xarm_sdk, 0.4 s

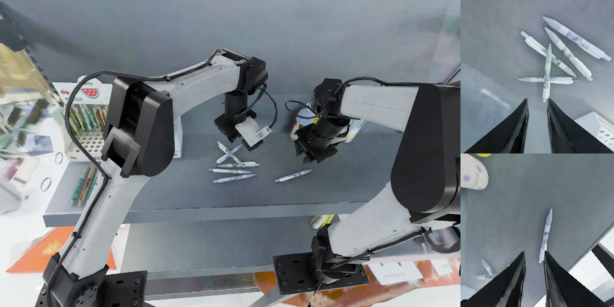R 286 -287 74, 19 2 -98, -90 -39 -18, 27. L 366 -93 88, 12 -8 -99, -57 81 -13, 27. Camera -84 -1 565, 62 -11 -77, -11 -99 5
right.set_servo_cartesian([285.9, -287.3, 73.6, -169.4, -3.3, -67.0])
right.set_gripper_position(232)
left.set_servo_cartesian([366.3, -93.1, 87.7, -172.3, 3.3, -144.3])
left.set_gripper_position(236)

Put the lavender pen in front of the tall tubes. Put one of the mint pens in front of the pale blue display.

right.set_servo_cartesian([278.7, -290.3, 47.7, -173.5, -2.3, -75.3])
right.set_gripper_position(238)
left.set_servo_cartesian([356.6, -93.3, 61.7, -175.8, 2.0, -146.0])
left.set_gripper_position(241)
